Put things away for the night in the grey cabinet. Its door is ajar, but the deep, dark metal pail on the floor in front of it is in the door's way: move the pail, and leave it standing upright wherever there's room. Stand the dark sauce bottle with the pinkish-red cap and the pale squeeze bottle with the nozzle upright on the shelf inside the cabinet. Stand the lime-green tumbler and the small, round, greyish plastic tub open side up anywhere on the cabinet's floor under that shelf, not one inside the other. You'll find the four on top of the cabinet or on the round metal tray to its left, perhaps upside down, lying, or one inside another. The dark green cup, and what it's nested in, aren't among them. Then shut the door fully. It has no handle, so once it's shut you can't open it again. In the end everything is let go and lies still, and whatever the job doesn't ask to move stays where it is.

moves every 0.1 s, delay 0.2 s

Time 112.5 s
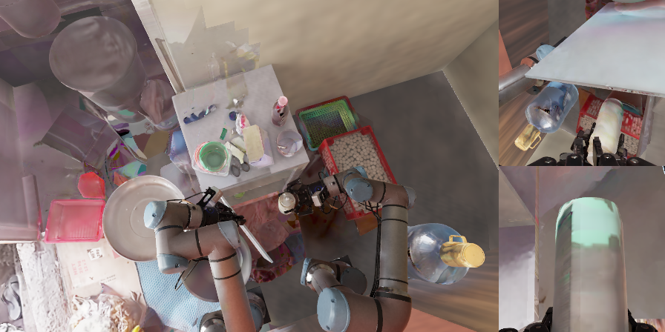C574 R533787294408526471528492404064 L497756276576565501462543582012

R489522501 L488518493496500500489
R488522502500501497490 L488519493496499500489
R488522503500502497490 L488520494496499500490
R488523503500502497490 L488521494497499500500
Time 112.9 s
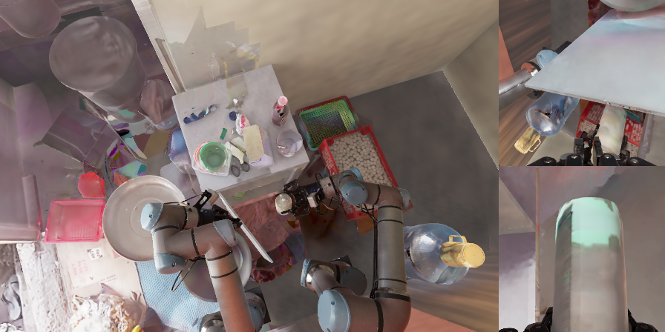C574 R531792294408528471527491404064 L494760274576565499462545581008

R488523503500502498490 L488521494497499499500
R488523503500502498490 L488521494497499499500
R489520502 L489518495497499499500
R489519503500502498490 L490519495497499499499
